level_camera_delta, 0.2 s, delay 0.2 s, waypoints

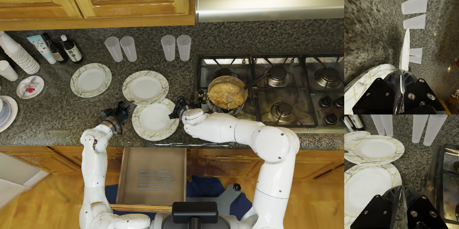R -50 1044 586, -27 70 66, 92 0 38, 0. L -284 1047 628, 41 36 84, 16 -93 32, 3. Camera 1144, -7 88 46, 100 8 0

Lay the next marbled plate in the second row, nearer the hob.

R500500500 L487508551501498500497
